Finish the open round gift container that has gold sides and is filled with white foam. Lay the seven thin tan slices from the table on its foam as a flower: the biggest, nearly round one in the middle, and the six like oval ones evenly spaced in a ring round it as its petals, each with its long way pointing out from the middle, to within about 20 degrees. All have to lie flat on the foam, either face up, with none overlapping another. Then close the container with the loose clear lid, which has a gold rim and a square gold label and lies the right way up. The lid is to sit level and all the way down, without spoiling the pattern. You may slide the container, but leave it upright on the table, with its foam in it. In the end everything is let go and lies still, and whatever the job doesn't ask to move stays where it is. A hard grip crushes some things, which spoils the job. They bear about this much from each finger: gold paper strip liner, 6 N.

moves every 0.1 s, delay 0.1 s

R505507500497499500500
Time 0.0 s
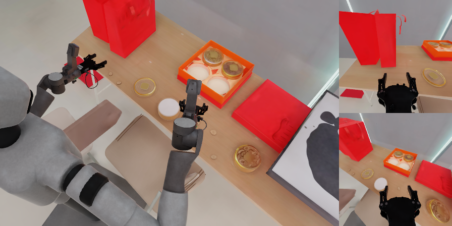C560 R525711385519557580597499477070e500705261 L413742473559525577580499440070e334738352

R510515500495499501500
R517523500491499501495
R520529501488498501495e526453500
R517521500491498501500e523453499
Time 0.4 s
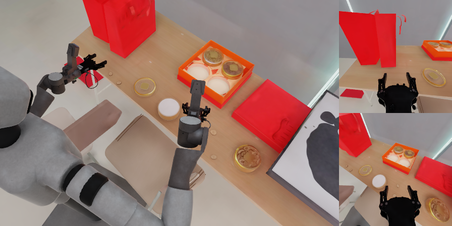C560 R529719385515564575598500480068e503700261 L413742473559525577580499440070e334738352

R520523497490499499494
R519528499489498501495
R521528500489498501500e512488519
R522525502490498501494e510499523
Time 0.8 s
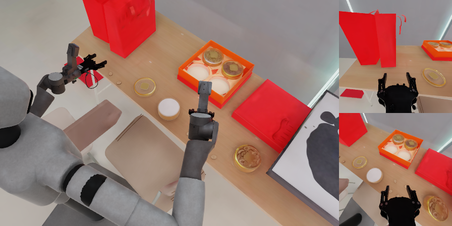C560 R535730385512575565599499483062e511688264 L413742473559525577580499440070e334738352

R521526502489498501494
R519525503490498501500
R518525505491498502494
R519528503490498502495
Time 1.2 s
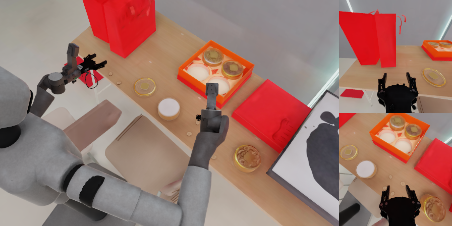C560 R543742384509585553599498487056e513689274 L413742473559525577580499440070e334738352

R518528503490499502500
R516527503489498501494
R514526503489498501494e505495531
R512522503491498501500
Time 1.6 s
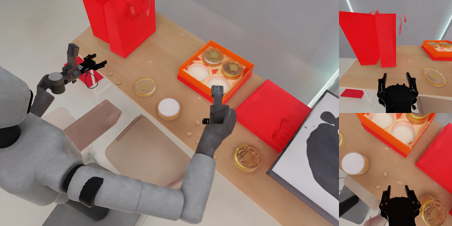C560 R550754384505592539600499491050e515690285 L413742473559525577580499440070e334738352

R510512502495499500500
R507511502496499501500
R505512501495499501500
R505512501495499500500
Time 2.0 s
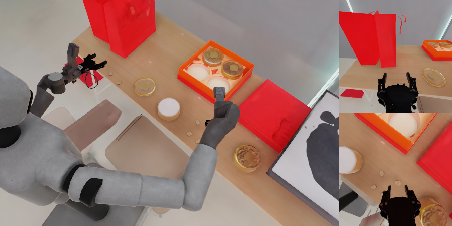C560 R553761384503595530600499493048e516689293 L413742473559525577580499440070e334738352

R504509502496499500500
R503507501497500501500
R503505501497500500500
R502506501497499500500
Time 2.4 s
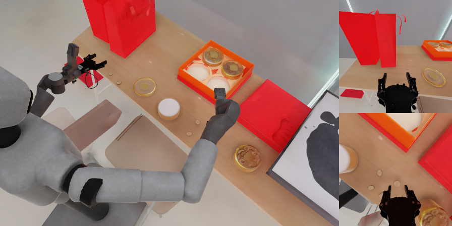C560 R554765384502597525600500494048e515689299 L413742473559525577580499440070e334738352

R501506502497499500500
R501506501497499500500
R501503501
hold
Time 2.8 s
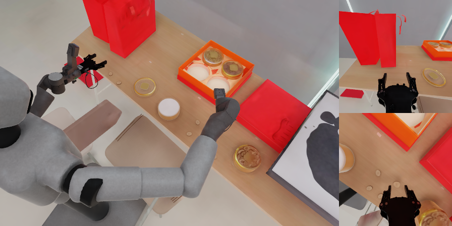C560 R554767385501598521600500495048e515689302 L413742473559525577580499440070e334738352

hold
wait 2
R499506501500500500494
R498510501500500500494
R497513500
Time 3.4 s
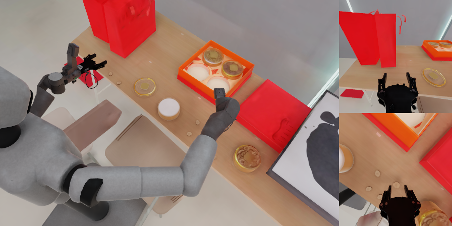C560 R555768385502598521600499495045e515689303 L413742473559525577580499440070e334738352

R498509500
R498508499
R499508500
R499507499
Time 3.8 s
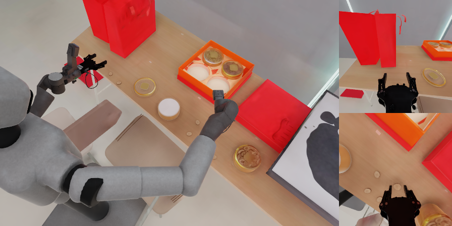C560 R554772385502598521600499495043e514690304 L413742473559525577580499440070e334738352

R499505499
R500504500
R500504500
R499504499
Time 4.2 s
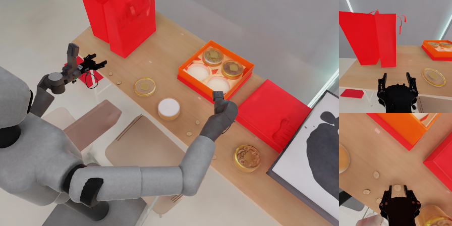C560 R554773385502598521600499495043e514691304 L413742473559525577580499440070e334738352

R499505499
R499505499
R499503500
hold
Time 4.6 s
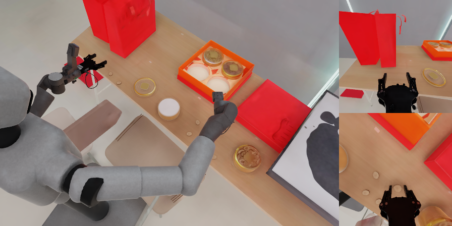C560 R554774385502598521600499495043e514691304 L413742473559525577580499440070e334738352

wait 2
R500502499
R500503499
R500503499
R499504499
R499504499
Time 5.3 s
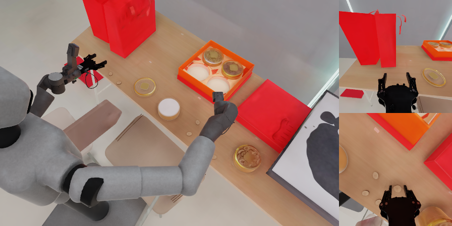C560 R554774385502598521600499495042e513692305 L413742473559525577580499440070e334738352

R499504499
R499504498
R498504498
R498504498
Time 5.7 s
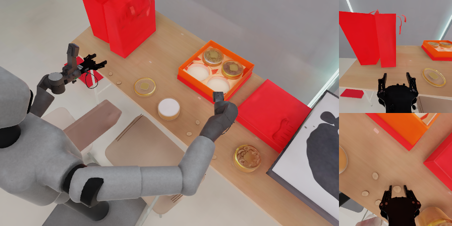C560 R554774386502598522600499495042e513692305 L413742473559525577580499440070e334738352

R498504498
R498504498
R498504498
R498504498
R498504498
R498504498
R498504498
R498504498
R498503497499500501491
R497503497499500501491
R497503497499500501484
R497503497500500500489
R497503498500500500493
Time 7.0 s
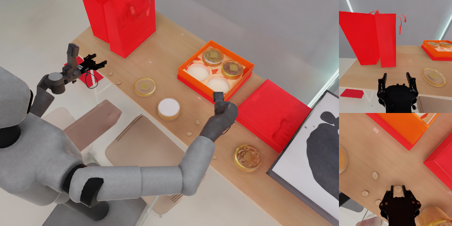C560 R554775386502598522600499494030e513692305 L413742473559525577580499440070e334738352

R497502498499500501495
R498502498499500501495
R499502498
R496495500499500500506
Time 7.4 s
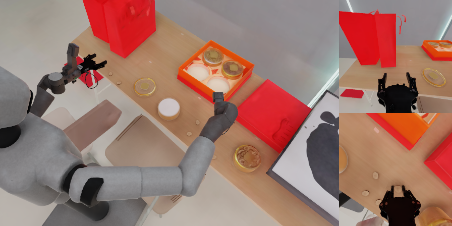C560 R554775385501598522600500494029e513692304 L413742473559525577580499440070e334738352

R493488501
R481479511501501500500
R473472521
R467476525502501499500
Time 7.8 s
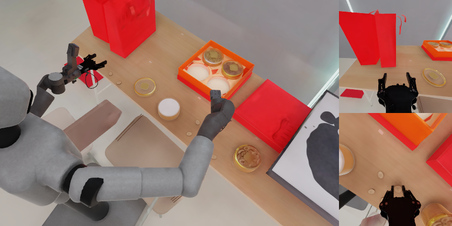C560 R549770387501598520600500493029e514691303 L413742473559525577580499440070e334738352

R468483523
R467487522
R481488514
R486487513500500498500
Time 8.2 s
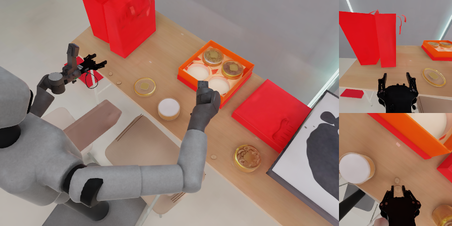C560 R535766395500598521600501492029e514689306 L413742473559525577580499440070e334738352

R479488517501502499500
R472487521
R480489517
R480491516501500499500
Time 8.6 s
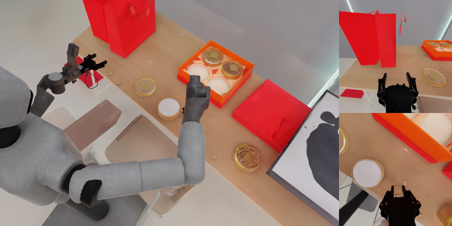C560 R525763400501598521599501490029e515683310 L413742473559525577580499440070e334738352

R475492518e497493515
R468492522501500499500
R479492518
R478495516501501500500
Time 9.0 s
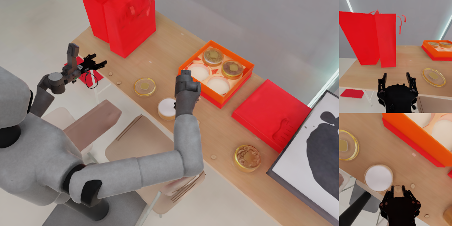C560 R516761406502598520599500488029e514681315 L413742473559525577580499440070e334738352

R478497515e496492515
R477498516e496488516
R486495513
R493494509
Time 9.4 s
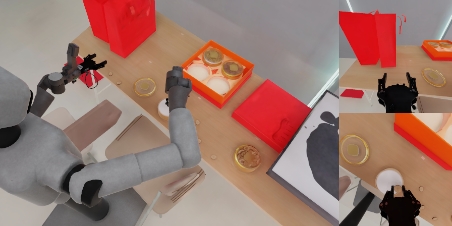C560 R507761411502598520599501487029e512680321 L413742473559525577580499440070e334738352

R493497508501501499500
R493498508e498487509
R492499508e498484510
R497496507
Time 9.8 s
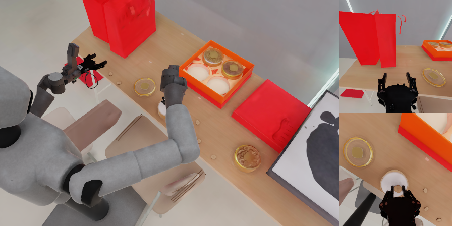C560 R502762413502598520599501486029e511678324 L413742473559525577580499440070e334738352

R496496508
R496497507501501500500
R497500505e498490505
R498502504e498489506
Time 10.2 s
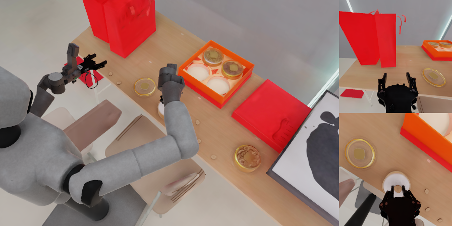C560 R500762415502598520599501486029e510676326 L413742473559525577580499440070e334738352

R501499503
R502496504
R501496504
R501496503
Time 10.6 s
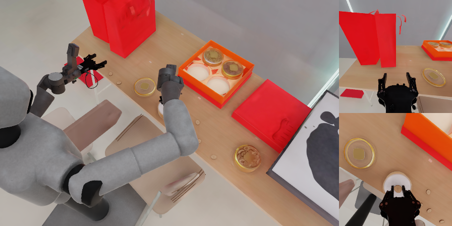C560 R500764415503598520599500486029e509674327 L413742473559525577580499440070e334738352

R501496503
R501496503
R501497502
R501498501
hold
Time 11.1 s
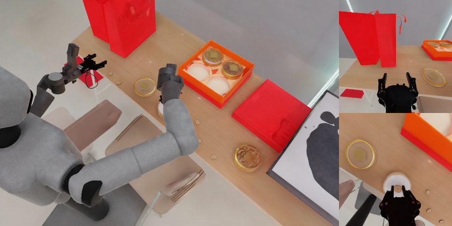C560 R500763416503598520599500486029e509674328 L413742473559525577580499440070e334738352

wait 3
R499503500
R497506499
R497506498
R497505497
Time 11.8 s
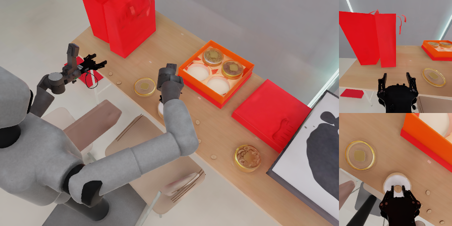C560 R500763416503598521599500485029e509674327 L413742473559525577580499440070e334738352

R499503498e499493502
R499503498e499493502
R500501499500500499514
R499500500500500500509
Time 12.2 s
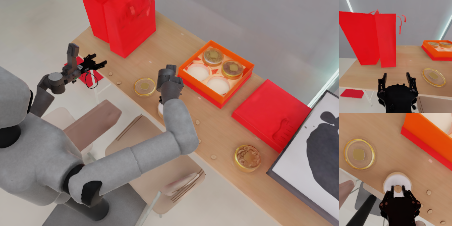C560 R500764416503598521599500485030e509672328 L413742473559525577580499440070e334738352

R499502499500500500506
R500502499
hold
hold
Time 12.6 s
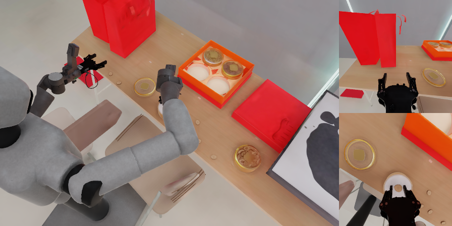C560 R499764416503598521599500485038e509672328 L413742473559525577580499440070e334738352

R506492498500499500500
R511485496500498500500
R524485491500496500500
R531490487500495500500
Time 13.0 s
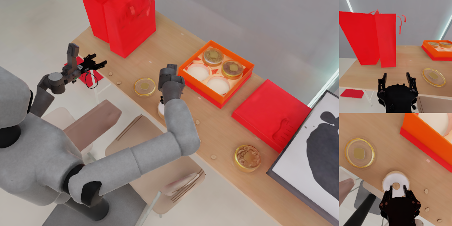C560 R502761414502598521599500488038e510670326 L413742473559525577580499440070e334738352

R530494487500496499500e507485487
R530498487500496499500e506485489
R534499486500495499500
R539501484500496499500
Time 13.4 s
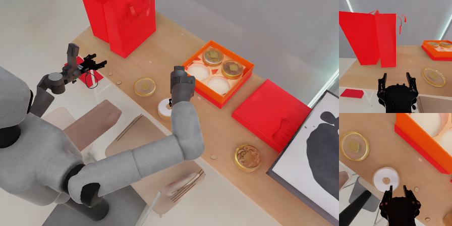C560 R513760409500598521600501496038e513666321 L413742473559525577580499440070e334738352

R526501489
R524505489500498499500
R526508489501495500500
R531509486500496500500
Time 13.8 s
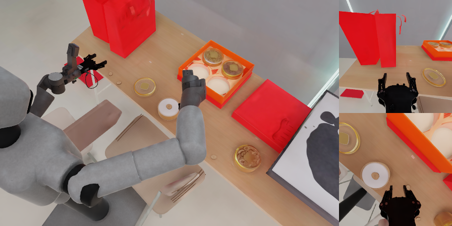C560 R523761404499598521600500502038e514665318 L413742473559525577580499440070e334738352

R522506490e500495499
R516507494500498499500
R512508496500497499500
R511509496
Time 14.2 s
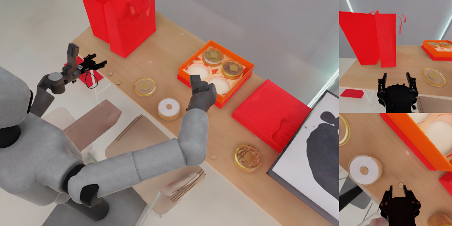C560 R531764401498598521600500506038e515664317 L413742473559525577580499440070e334738352

R508509496500498500500
R506509496
R506507496500498499500
R504508497
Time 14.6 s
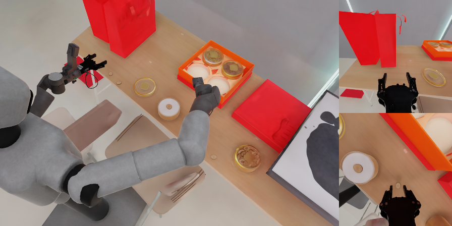C560 R535767399498598522600500509038e515665317 L413742473559525577580499440070e334738352

R502509498499498500500
R502510498
R501506499
R500503499
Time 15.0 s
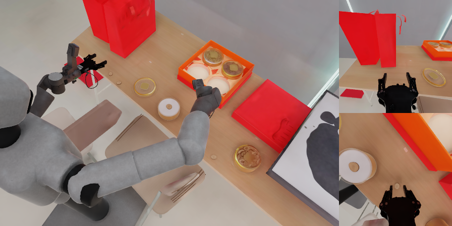C560 R535770399498598521599500511038e514666318 L413742473559525577580499440070e334738352

hold
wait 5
R500505499
R499509498
R499511498500501500495
